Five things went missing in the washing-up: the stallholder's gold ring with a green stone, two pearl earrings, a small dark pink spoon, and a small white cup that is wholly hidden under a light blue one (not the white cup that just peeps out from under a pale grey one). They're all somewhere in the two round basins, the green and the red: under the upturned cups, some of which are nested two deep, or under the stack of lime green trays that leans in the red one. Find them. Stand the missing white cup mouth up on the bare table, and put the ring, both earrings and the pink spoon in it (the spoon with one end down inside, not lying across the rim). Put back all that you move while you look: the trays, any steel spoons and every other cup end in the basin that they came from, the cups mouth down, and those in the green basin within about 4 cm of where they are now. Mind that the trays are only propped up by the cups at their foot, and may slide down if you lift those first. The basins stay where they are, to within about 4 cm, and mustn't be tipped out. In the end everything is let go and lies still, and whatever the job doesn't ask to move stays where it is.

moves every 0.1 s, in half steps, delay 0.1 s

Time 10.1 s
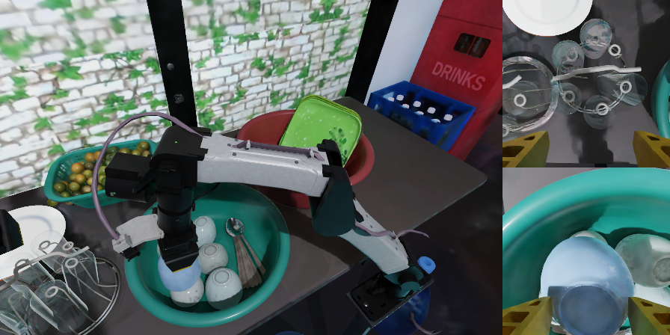C543 R462623320481598490452499588050 L405588302478590538588501548057

R615434509500500504490 L586534538485540504500
R617428510499500511490 L595562533479542501500
R616438512500498509490 L597574529477542502500
R614450516500498509490 L597572529479540503500
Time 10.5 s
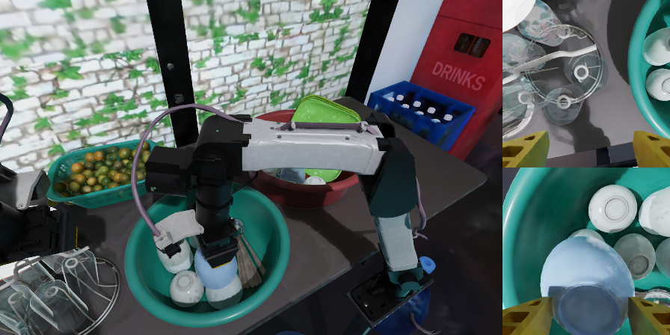C543 R483618319486599490452502588050 L422597308490595529597503523057

R612458515499498506490 L598574532479540503500
R612458515499498506490 L597578534478540501500
R613458513499498506490 L597582534476540500500
R577466509499498506490 L597582534476540500500
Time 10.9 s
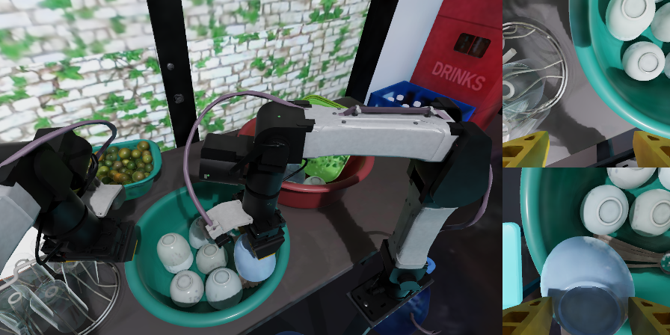C543 R501614321487599490452502588050 L438608312496598519600504499057

R535472505499498506490 L597584534476542500500
R507482503 L589594531478538501500
R503488504 L580604526480534500500
R503488504 L559616516486526498500
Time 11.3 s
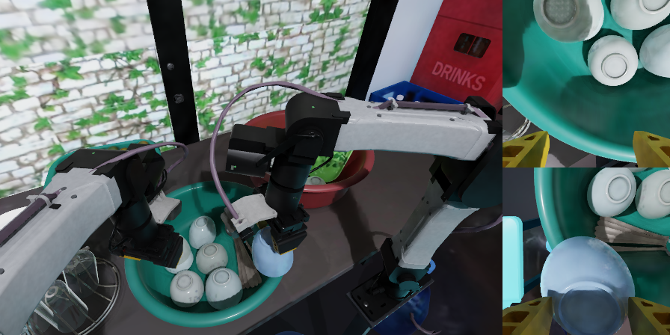C543 R510611322485598491452501588050 L455625319499600504597502474057

R503488504 L540626508490520498500
R504488502 L523584498492512498500
R500488500 L514538493495508497500
R499488502 L513506501499506497500
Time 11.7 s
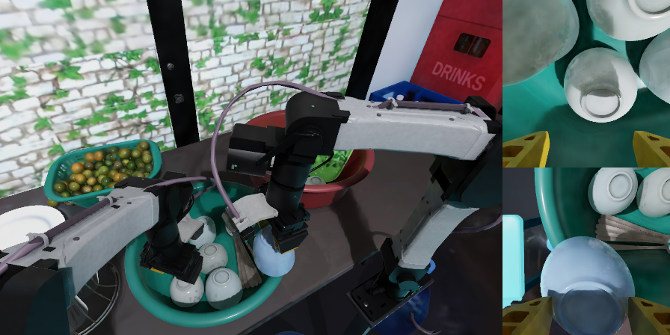C543 R510611322486599490451502587050 L460643320498600498594501466057

R497488501 L512500503502506496500
R497488501 L512500503502506496500
R496490500 L512500503502506496500
R496492500 L512500503502504496500
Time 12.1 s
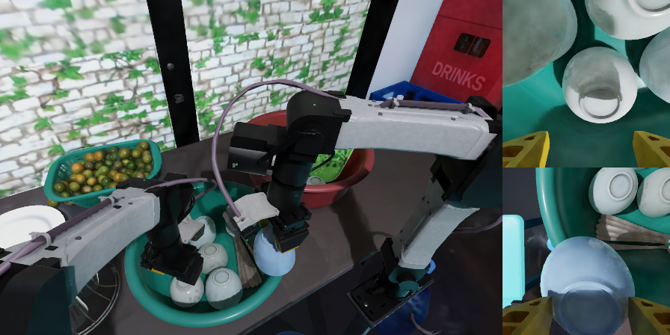C543 R511611322486598490451502587050 L460643320498600498594501466057

R497494501 L508500502
L504500500
hold
hold
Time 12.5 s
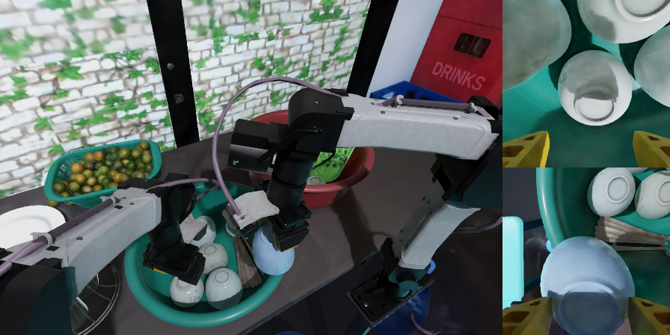C543 R510610322484598490451501587050 L462643320499600498593500464057

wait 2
L502514501
L504524502
L505530498
L504530497
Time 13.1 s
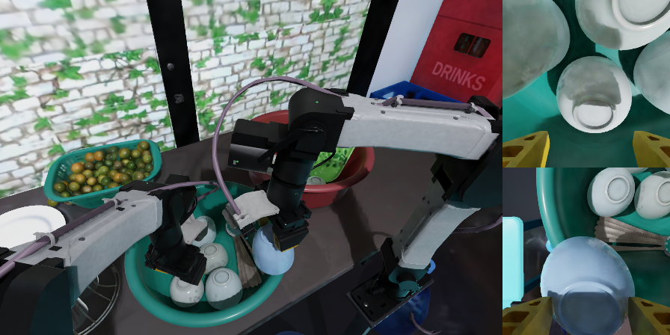C543 R510610322484598490451501587050 L462645321500600500593500463057

L502528496
L502524496
L502522496
L502522496
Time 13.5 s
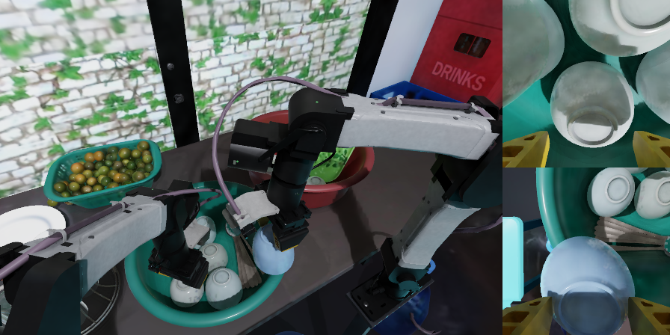C543 R510610322484598490451501587050 L463649321500600500593500463057

L501520498
L499516497
L499510497
L499506497
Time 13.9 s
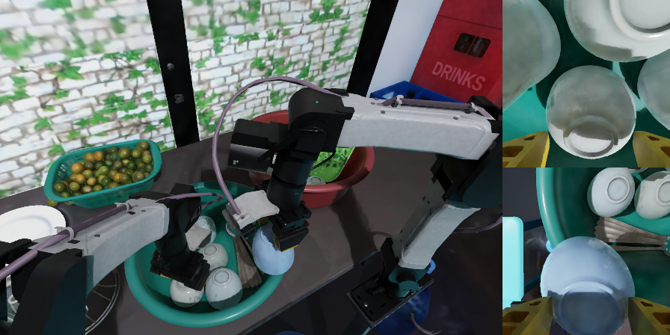C543 R510610322484598490451501587050 L463651321500600499593500462057

L499506497
L499506497
L499506497
L499504497
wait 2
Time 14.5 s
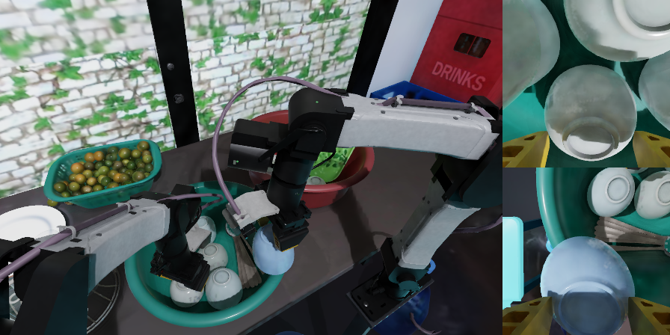C543 R510610322484598490451501587050 L463652321500600499593500463057

hold
L500500500500500500460
L500500500500502500460
L500500500500502500464
